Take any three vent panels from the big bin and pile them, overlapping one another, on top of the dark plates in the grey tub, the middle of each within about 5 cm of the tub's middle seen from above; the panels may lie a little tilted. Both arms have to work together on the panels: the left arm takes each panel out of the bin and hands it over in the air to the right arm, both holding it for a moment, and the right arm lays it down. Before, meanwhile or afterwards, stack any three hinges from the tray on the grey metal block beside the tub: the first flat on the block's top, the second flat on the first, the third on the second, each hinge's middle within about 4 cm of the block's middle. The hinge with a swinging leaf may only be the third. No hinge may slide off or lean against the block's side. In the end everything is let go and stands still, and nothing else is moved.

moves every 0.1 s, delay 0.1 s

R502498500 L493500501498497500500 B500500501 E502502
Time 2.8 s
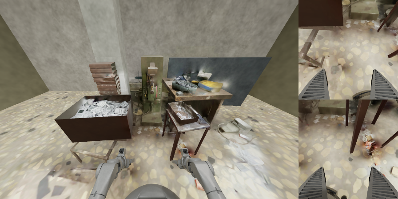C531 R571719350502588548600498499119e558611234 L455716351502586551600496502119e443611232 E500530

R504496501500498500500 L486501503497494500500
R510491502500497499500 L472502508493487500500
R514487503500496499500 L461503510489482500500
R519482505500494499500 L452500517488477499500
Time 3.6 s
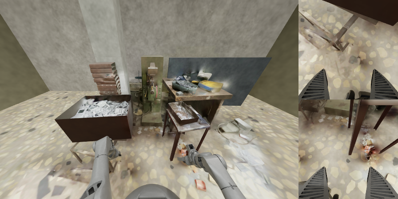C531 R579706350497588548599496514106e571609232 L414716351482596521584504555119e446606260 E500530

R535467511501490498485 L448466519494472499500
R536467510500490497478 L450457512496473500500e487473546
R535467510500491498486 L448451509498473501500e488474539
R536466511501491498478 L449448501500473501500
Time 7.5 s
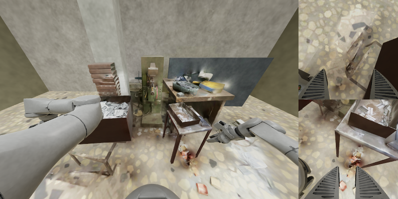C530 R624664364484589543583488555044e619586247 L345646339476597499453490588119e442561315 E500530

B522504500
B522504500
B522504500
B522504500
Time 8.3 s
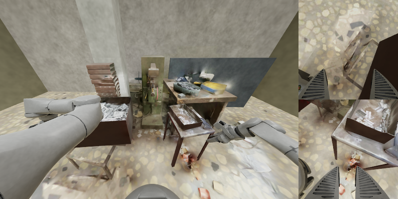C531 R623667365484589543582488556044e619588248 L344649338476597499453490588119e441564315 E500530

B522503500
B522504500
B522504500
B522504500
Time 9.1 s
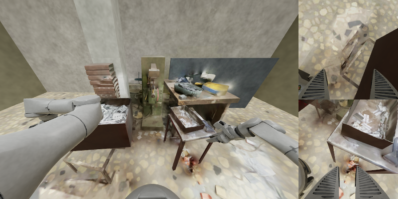C530 R625660363485589543584488554044e618582246 L346642343476597499455490589119e442558317 E500530

B523504500
B523504500
B523504500
B522504500
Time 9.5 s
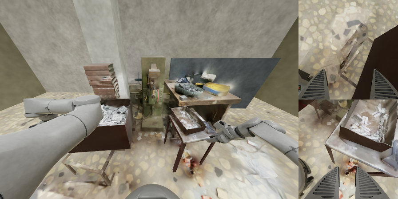C530 R625663366484589543583488555044e619584249 L346645343476597499454490588119e443560318 E500530

B522504500
B522504500
B522503500
B522503500
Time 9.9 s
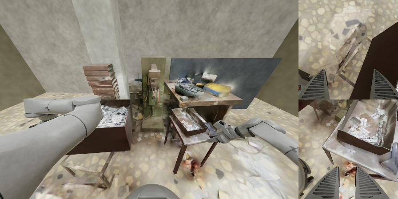C529 R623658366484589543583488555044e618580249 L344640343476597499454490588119e441556318 E500530

B522503500
B522504500
B522504500
B523504500
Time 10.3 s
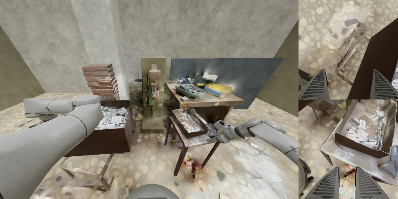C530 R622664364484589543582488555044e618585247 L344646338476597499453490588119e441561314 E500530

B523504500
B523504500
B522504500
B522504500
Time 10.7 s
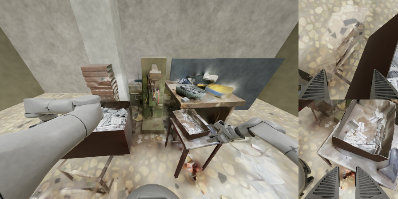C530 R623664368484589543582488555044e618585251 L344646342476597499453490588119e441561318 E500530

B522504500
B522504500
B522504500
B522504500
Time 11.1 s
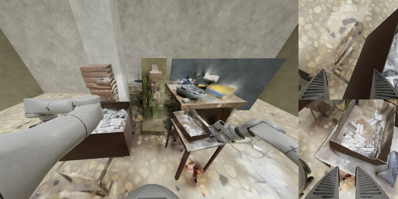C530 R623666367484589543583488555044e617588250 L344649344476597499454490588119e441564319 E500530

B522504500
B523503500
B523503500
B523503500
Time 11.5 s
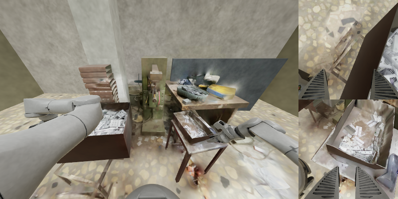C530 R620666365484589543583488555044e616588248 L342649340476597499453490588119e439564316 E500530

B522504499
B522504499
B522504500
B522504500
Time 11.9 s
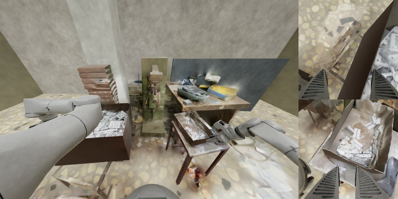C531 R623663364484589543583488555044e618585247 L345646341476597499454490588119e441561316 E500530

B522504500
B522504500
B522504500
B522504500
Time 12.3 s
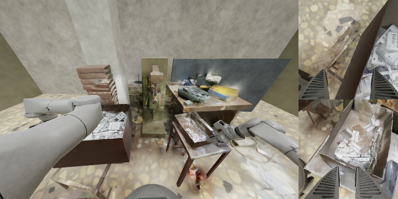C531 R624665366483589543582488556044e621587248 L346648337476597499452490587119e443563314 E500530

B522504500
B522504500
B523504500
B523503500
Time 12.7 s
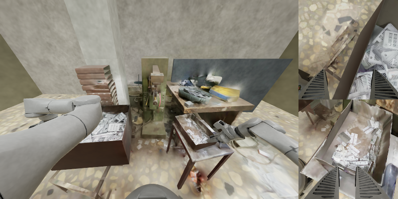C530 R625662363484589543583488554044e619583246 L346644342476597499455490588119e442559317 E500530

B523503500
B523503500
B522504500
B522504500
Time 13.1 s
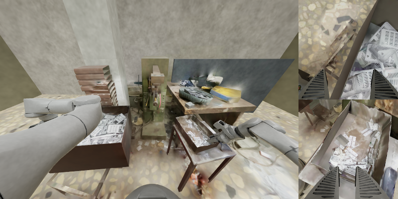C530 R623662369484589543583488555044e618584251 L344644344476597499453490588119e441560320 E500530

B522504500
B522504500
B522504500
B522504500
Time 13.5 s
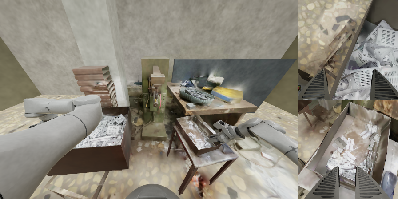C530 R625660364484589543583488555044e619582246 L346642340476597499454490588119e442557316 E500530

B522504500
B522504500
B522504500
B522504500
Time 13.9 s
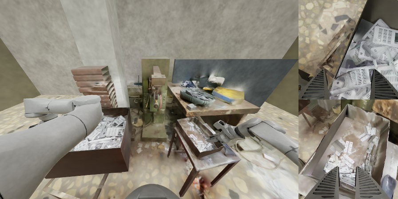C530 R624667369484589543582488555044e620588251 L345649343476597499453490588119e442564319 E500530

B522504499
B523503500
B523503500
B523503500
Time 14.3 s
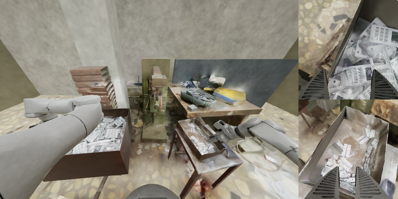C530 R624663363484589543583488554044e618584246 L345645340476597499454490588119e441560316 E500530

B523504500
B522504500
B522504500
B522504500
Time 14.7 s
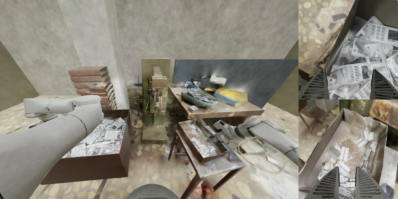C530 R624661367483589543582488556044e620583250 L345643339476597499453490587119e443558316 E500530

B522504499
B522504499
B522504500
B522504500
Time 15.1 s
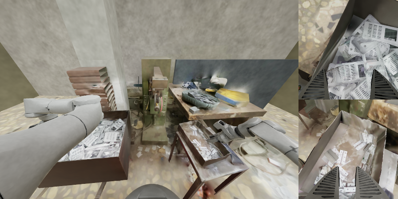C531 R621664365484589543583488555044e616586248 L342647339476597499453490588119e439562315 E500530

B522504500
B522504500
B522504500
B523504500
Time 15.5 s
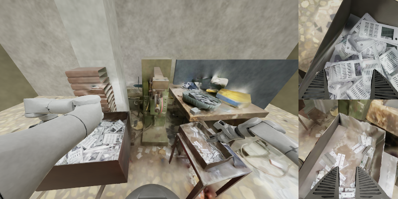C531 R624663364484589543583488555044e619584247 L345645340476597499454490588119e442560315 E500530

B523503500
B523503500
B522503500
B522504499
